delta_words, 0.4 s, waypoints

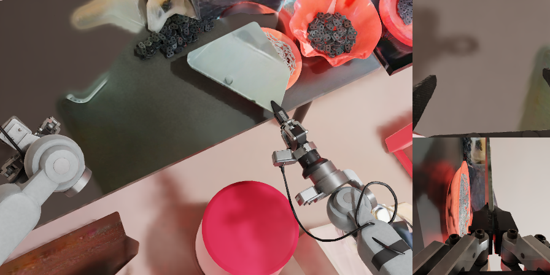R 160 1132 466, -50 0 87, 0 -100 0, 5. L -390 1055 340, -46 82 35, 61 0 80, 100. Camera 1200, 0 95 32, 100 0 0

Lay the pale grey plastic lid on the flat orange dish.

R right 47 down 34 away 19 tipaway 0 close 5 L right 0
